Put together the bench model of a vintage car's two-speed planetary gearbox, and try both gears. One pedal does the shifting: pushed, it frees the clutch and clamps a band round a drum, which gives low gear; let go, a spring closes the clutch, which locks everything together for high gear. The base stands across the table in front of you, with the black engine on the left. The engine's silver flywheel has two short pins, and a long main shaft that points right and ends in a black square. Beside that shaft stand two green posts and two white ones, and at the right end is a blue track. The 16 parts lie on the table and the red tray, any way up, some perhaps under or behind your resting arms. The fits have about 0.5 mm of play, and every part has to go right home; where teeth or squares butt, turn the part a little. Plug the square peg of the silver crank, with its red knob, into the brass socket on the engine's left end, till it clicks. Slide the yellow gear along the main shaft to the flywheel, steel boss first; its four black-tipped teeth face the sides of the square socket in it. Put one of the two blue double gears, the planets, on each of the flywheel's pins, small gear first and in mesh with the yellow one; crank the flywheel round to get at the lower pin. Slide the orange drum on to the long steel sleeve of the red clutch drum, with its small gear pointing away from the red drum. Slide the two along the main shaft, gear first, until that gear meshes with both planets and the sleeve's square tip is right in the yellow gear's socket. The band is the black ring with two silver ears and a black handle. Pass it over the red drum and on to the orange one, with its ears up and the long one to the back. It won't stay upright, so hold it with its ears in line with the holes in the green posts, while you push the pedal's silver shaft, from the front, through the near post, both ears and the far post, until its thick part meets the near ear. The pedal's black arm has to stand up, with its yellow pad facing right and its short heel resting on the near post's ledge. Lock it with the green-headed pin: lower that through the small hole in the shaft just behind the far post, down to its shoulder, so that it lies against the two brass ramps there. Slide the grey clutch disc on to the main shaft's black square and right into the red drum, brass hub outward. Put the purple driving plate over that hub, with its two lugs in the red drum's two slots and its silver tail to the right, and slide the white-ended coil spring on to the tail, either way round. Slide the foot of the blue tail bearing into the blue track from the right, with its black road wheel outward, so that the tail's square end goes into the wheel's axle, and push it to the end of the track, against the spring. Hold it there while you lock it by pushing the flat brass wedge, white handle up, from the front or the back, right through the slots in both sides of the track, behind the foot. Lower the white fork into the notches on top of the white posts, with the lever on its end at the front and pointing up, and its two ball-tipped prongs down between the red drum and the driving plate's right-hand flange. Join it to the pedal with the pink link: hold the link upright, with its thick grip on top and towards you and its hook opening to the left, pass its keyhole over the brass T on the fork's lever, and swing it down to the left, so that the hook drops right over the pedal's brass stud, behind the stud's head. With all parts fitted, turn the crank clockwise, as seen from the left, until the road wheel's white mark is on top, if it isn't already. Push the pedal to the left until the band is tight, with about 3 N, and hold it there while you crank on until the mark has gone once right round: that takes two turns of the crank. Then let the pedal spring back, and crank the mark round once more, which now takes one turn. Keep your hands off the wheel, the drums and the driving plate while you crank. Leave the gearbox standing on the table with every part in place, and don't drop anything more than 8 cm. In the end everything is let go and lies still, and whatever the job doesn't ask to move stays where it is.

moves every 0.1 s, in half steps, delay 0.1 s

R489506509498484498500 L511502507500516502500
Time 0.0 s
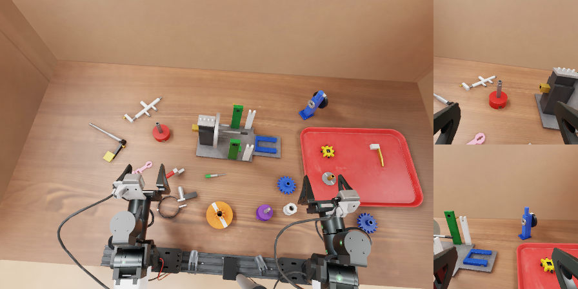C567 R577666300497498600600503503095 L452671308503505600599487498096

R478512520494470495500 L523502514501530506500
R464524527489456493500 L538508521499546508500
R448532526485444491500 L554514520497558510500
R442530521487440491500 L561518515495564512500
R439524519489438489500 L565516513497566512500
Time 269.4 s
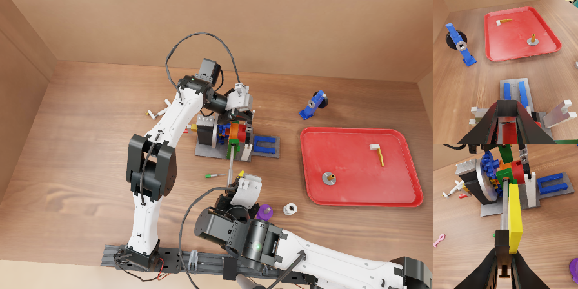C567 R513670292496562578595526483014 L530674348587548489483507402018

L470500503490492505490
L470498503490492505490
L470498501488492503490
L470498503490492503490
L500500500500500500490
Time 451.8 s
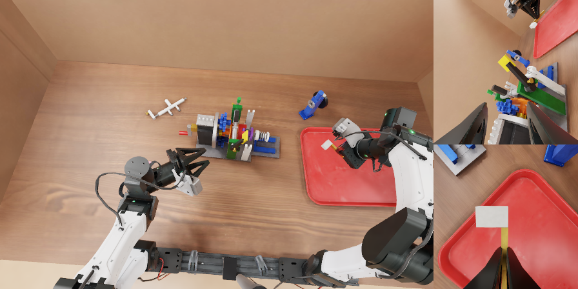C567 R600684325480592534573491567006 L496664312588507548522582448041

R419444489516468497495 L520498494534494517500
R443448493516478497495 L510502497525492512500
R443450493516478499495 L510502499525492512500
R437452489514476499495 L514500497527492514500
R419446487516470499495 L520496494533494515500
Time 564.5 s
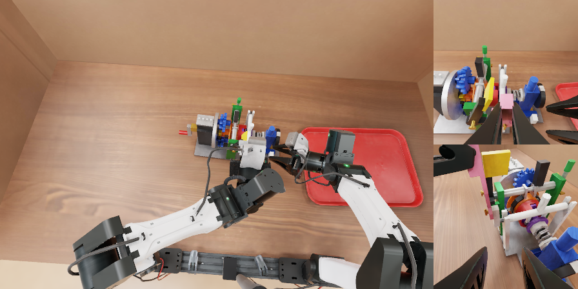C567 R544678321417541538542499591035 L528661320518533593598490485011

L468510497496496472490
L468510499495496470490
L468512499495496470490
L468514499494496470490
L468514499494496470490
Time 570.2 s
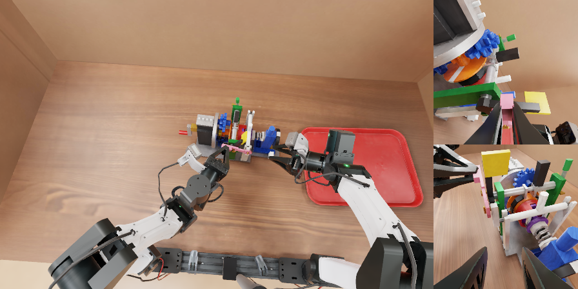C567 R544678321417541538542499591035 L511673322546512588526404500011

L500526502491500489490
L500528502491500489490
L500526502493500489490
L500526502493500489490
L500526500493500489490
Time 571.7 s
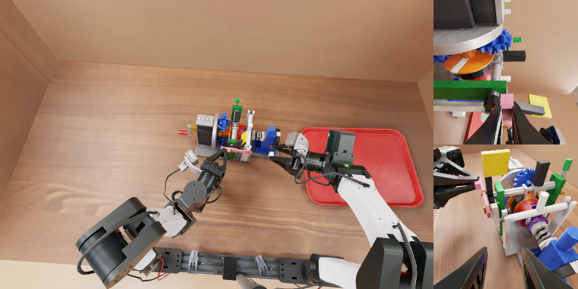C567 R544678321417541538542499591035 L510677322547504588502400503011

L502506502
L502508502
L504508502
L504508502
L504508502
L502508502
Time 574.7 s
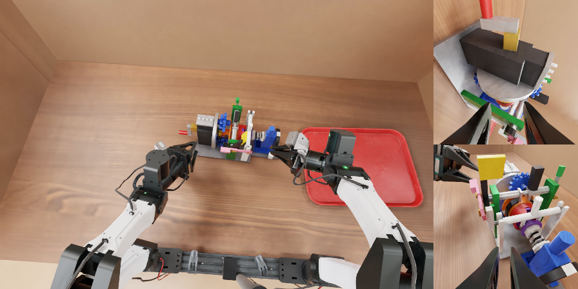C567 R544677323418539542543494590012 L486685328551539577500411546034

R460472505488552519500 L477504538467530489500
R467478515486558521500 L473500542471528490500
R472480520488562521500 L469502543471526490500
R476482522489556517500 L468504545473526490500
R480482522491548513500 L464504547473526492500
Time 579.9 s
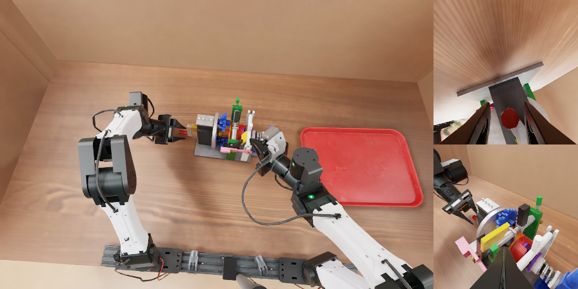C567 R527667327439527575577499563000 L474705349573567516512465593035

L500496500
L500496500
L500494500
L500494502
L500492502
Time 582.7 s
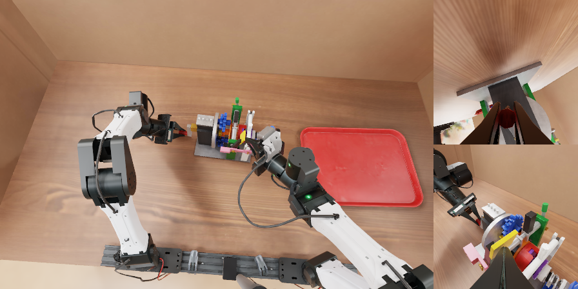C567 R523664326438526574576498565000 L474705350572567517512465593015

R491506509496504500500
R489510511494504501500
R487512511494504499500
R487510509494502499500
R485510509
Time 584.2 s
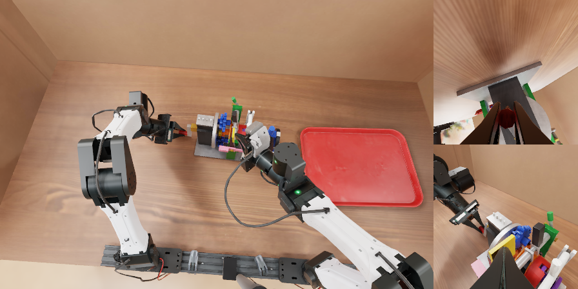C567 R516662328439526575577498564000 L474705350572568517512465593015

R481514510
R481516508
R481516508
R481516508
R485516509
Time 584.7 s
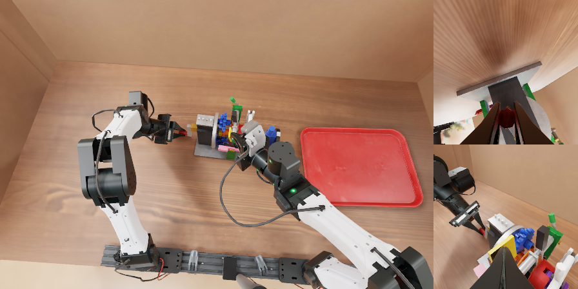C567 R513662329440527575578498563000 L474705350572568517512465593015

R489516507
R492514505
R492514505
R492514505
R492514505
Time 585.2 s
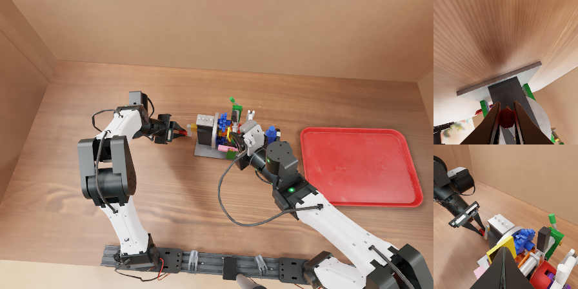C567 R512662330440527575578498563000 L474705350572568517512465593015

R492514503
R494512499
R496510498
R496510496
R496510496
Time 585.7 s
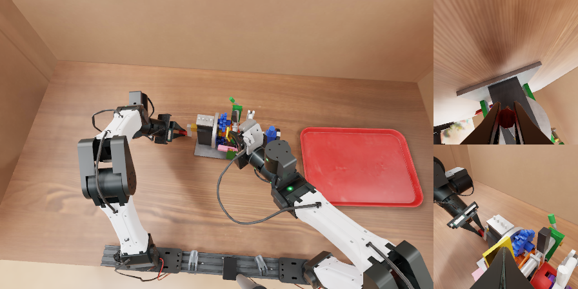C567 R512662330440527576578498562000 L474705350572568517512465593015

R496510496
R496508496
R496508496 L505488512504502498500
R498508496 L510476525508502497500
R498506496 L511476531510502497500
R498506496 L511476535512502497500
R498506496 L513472537512502497500
R498506496 L513468541510502495500
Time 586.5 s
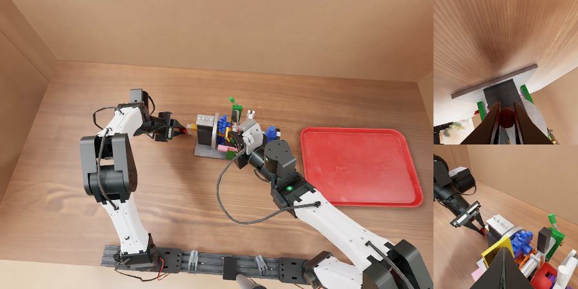C567 R512663331440527576578498562000 L474705352572567516512465593015

R498506496 L513464541510502495500
R498506496 L513460541510500495500
R498506496 L515460535510500495500
R498506496 L512460529507500493500
R498506496 L512464523505500494500
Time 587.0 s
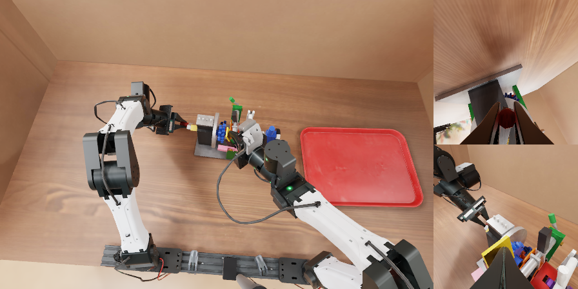C567 R512663331440527576578498562000 L475702358572567517513463592015

R498506496 L511470515504500496500
R498506496 L511480509
R498506496 L509486507
R498506496 L508496501
R498504496 L506502498498500498500
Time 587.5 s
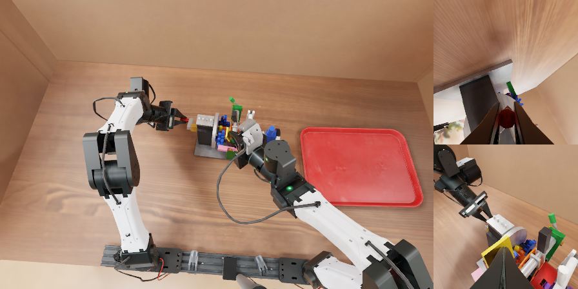C567 R512663331440527576578498562000 L475700360573566518512461591015

R498504496 L505506494496498500500
R498504496 L503512492
R498506496 L503516488494498501500
R498504496 L501522484492498503500
R498504496 L500524482492498503500
R498504496 L500524482492498503500
R498504496 L500522482492498503500
R498504496 L501522484492498503500
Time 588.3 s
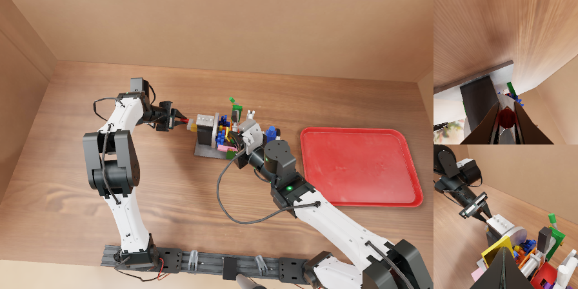C567 R512663331440527576578498562000 L475700360573566518512462592015

R498504496 L501520484492500503500
R498504496 L501520484492500503500
R498504496 L501520484494500502500
R498504496 L501520484494500502500
R498504496 L501514488494500502500
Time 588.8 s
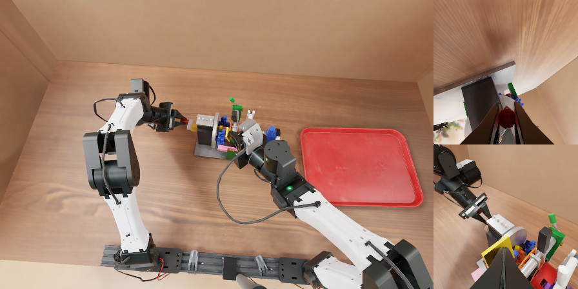C567 R512663331440527576578498562000 L475701359573566517511463592015

R498504496 L501506494
R498504496
R498504496
R498504496 L507478515506500499500
R498504496 L512452529512502497500
R498504496 L513428533516502497500
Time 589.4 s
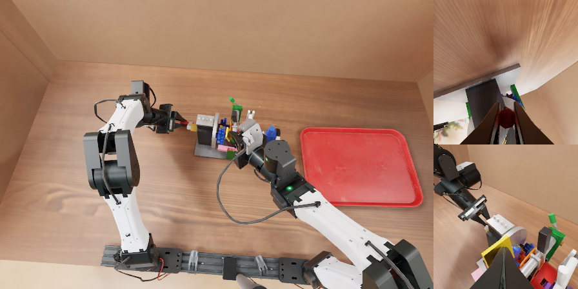C567 R512663331440527576578498562000 L475702358572567517511465593015

R498504496 L511406537520502496500
R498504496 L510396527518502495500
R498504496 L508390519517502493500
R498504496 L506406496509502493500
R498504496 L504418474505502494500
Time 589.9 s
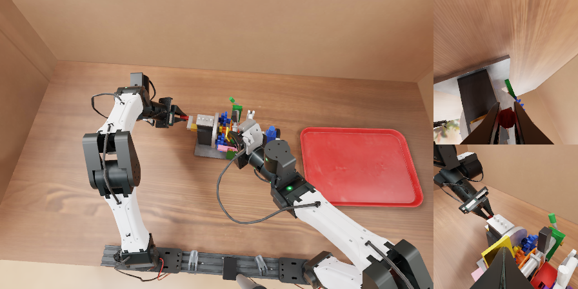C567 R512663331440527576578498562000 L475697361571568517512465593015

R498504496 L501418464507502493500
R498504496 L498424454505502494500
R498504496 L496444448506502496500
R498504496 L496462448506502496500
R498504496 L496476448506502498500
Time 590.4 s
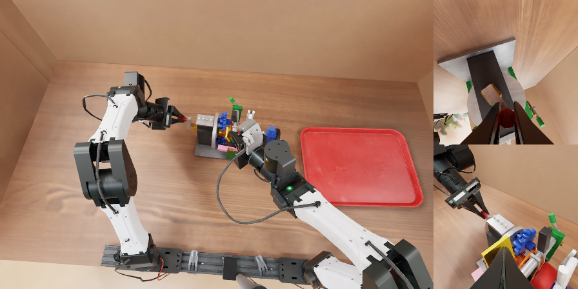C567 R512663331440527576578498562000 L474688354571568517511466593015

R498504496 L496488450508502497500
R498504496 L496502458508504497500
R498504496 L497512464508504497500
R498504496 L500528472504504498500
R498504496 L502540480504504498500
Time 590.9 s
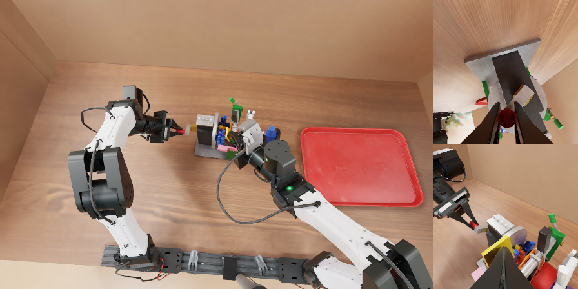C567 R512663331440527576578498562000 L473693344571569515511468594015

R498504496 L504528504510504497500
R498504496 L506518524514504499500
R498504496 L507518536514504499500
R498504496 L510522549514504497500
R498504496 L513514557514504497500
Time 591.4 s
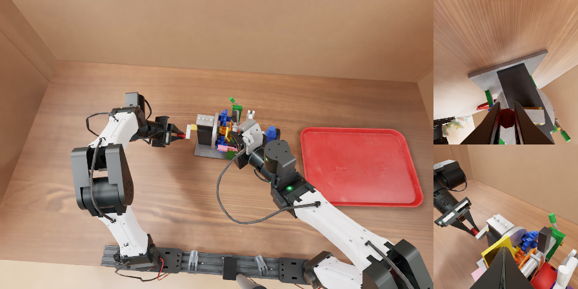C567 R512663331440527576578498562000 L473701345571568516511467594015

R498504496 L515500559512504497500
R498504496 L515486565512504497500
R498504496 L518474571514504495500
R498504496 L518458571514504495500
R498504496 L518446567514502495500
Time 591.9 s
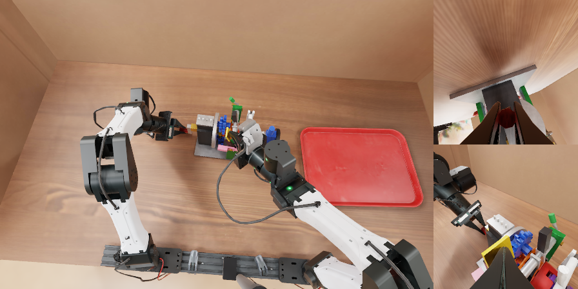C567 R512663331440527576578499562000 L475705353571568516512466593015

R498504496 L515422561518502495500
R498504496 L515398555519502492500
R498504496 L511386541521502492500
R498504496 L511376531521504490500
R498504496 L508396499513504489500
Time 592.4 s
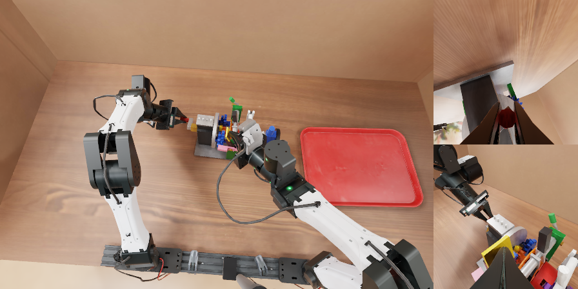C567 R512663331440527576578499562000 L475698360570569517512465593015

R498504496 L504414478507504489500
R498504496 L501420466507502491500
R498504496 L498424456507502491500
R498504496 L498440448505504494500
R498504496 L496456448506504496500
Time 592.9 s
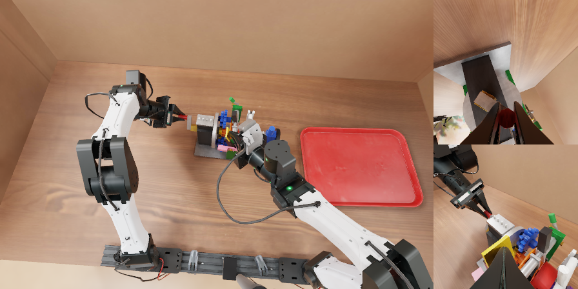C567 R512663331440527576578499562000 L475689356571568517511465593015

R498504496 L496474448508504495500
R498504496 L496484448508502497500
R498504496 L496500454508502497500
R498504496 L497506462508502497500
R498504496 L499526470504504498500
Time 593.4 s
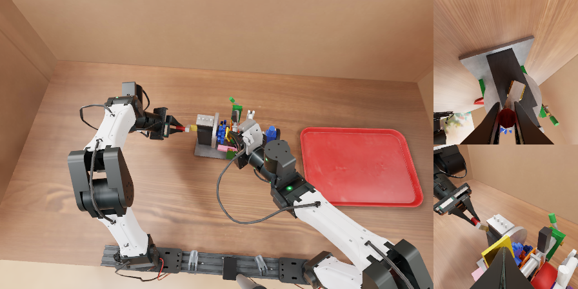C567 R512663331440527576578499562000 L474691346571569516511467594015

R498504496 L502542476500504496500
R498504496 L504532500508504497500
R498504496 L505524518512504497500
R498504496 L509524531512504497500
R498504496 L510524545514504497500
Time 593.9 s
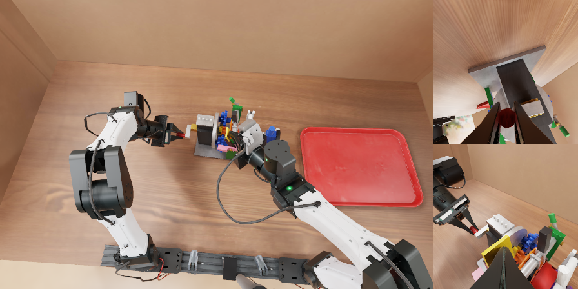C567 R512663331440527576578499562000 L473698344571569516511467594015

R498504496 L513516555514504497500
R498504496 L515502557512504495500
R498504496 L515490559512504497500
R498504496 L517480559512504495500
R498504496 L514474553512504495500
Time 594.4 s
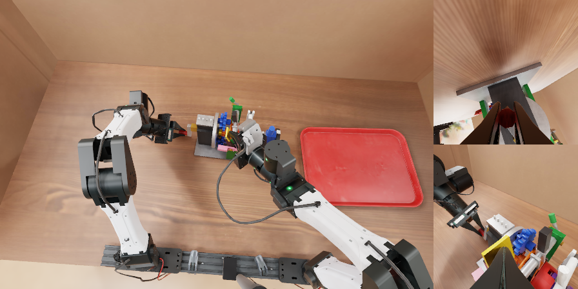C567 R512663331440527576578499562000 L474705350571568516511466593015

R498504496 L514470545512502495500
R498504496 L513470535512502495500
R498504496 L512470529512502495500
R498504496 L510476521510502495500
R498504496 L509482517508502497500
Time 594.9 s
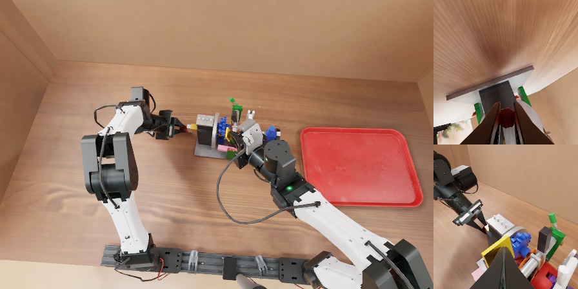C567 R512663331440527576578499562000 L475705353571568516512466593015

R498504496 L507486513506502498500
R498504496 L507490509
R498504496 L504494506504502498500
R498504496 L504498502502502498500
R498504496 L504500500
R498504496
R498504496
R498504496
R498504496
R498504496
R498504496
R498504496
R498504496
R498504496 L507484513506502498500
R498504496 L512470527512502495500
R498504496 L512468529512502495500
R498504496 L513468533512502495500
R498504496 L513466537512502495500
R498504496 L513464537512502495500
R498504496 L513462535510502495500
R498504496 L513462531510502495500
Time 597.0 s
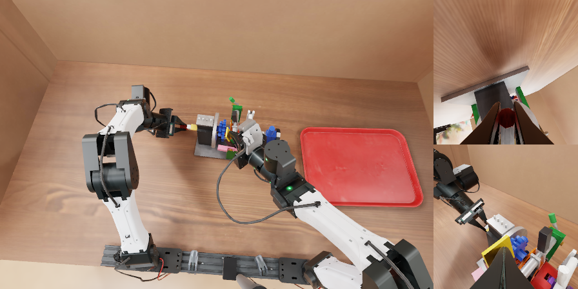C567 R512663331440527576578499562000 L475704355571568517512464593015

R498504496 L512464529510502495500
R498504496 L512464529510502495500
R498504496 L512464527510502495500
R498504496 L512466525510502495500
R498504496 L509472517508502495500
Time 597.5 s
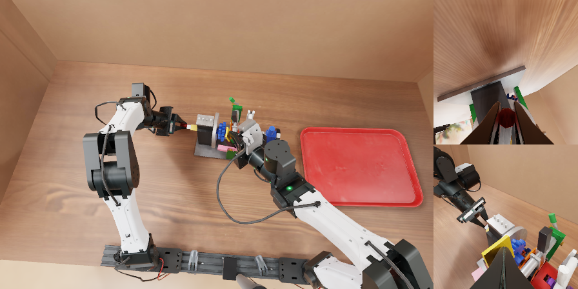C567 R512663331440527576578499562000 L475704357571568517512464593015

R498504496 L509478513506500496500
R498504496 L507484509504500496500
R498504496 L506488505502500498500
R498504496 L506492501
R498504496 L504498500500500498500
R498504496 L504500496498500498500
R498504496 L502498498
R498504496
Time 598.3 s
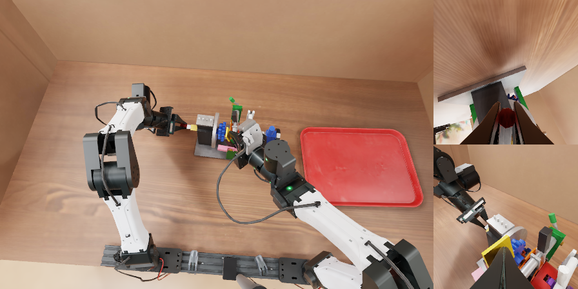C567 R512663331440527576578499562000 L475704356572568517512465593015

R498504496
R500504496
R498504496
R498504496
R498504496
R498504496
R514502495
R527500492
R541500487
R553498486
R561490491506504501500
R566484496510506501500
R572484500512510501500
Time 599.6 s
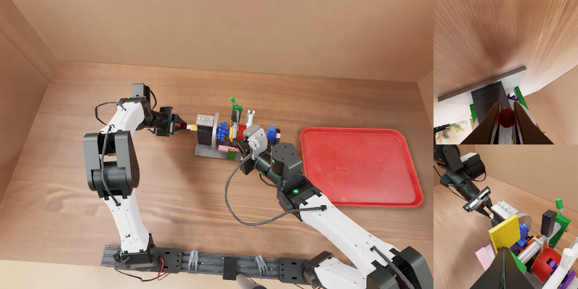C567 R515667326436531570575503566000 L475704356572568517512465593015

R576488502512510499500
R588492501514508499500
R600494500516508501500
R582486501516508501500
R580484495518504500500
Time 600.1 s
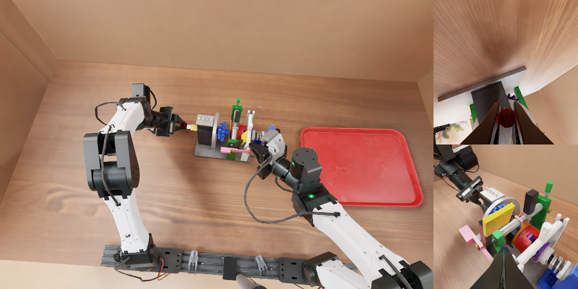C567 R528672324436532570575505566000 L475704356572568517512465593015

R586482491520500500500
R587486489518502500500
R583486479520498500500
R578484471522496500500
R576484470524496500500
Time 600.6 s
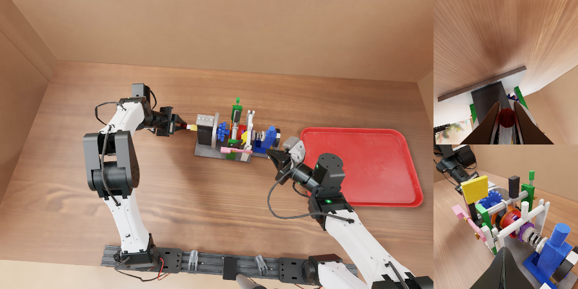C567 R542675321433529568573507568000 L475704356572568517512465593015

R552480480522498498500
R543480480522500498500
R543480482520502496500
R547484484520506496500
R543484486520506496500
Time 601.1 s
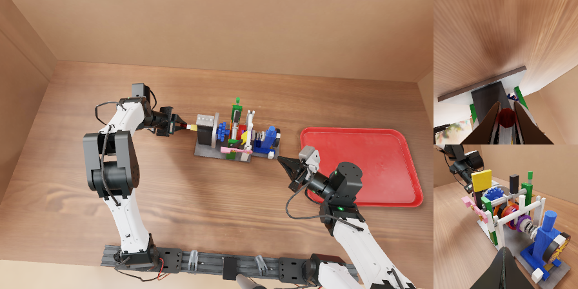C567 R549675315428523566568506573000 L475704356572568517512465593015

R539488489518508496500
R538486493518508495500
R536484495516508495500
R536486495516510495500
R536490495516510495500
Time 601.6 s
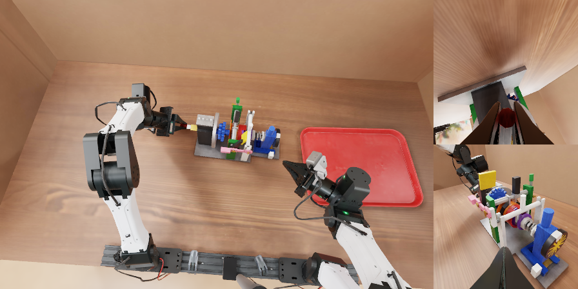C567 R552675312426519564566506575000 L475704356572568517512465593015

R534490497513512493500
R530488503513512491500
R527488506513512491500
R527488508513514491500
R527488510513516491500
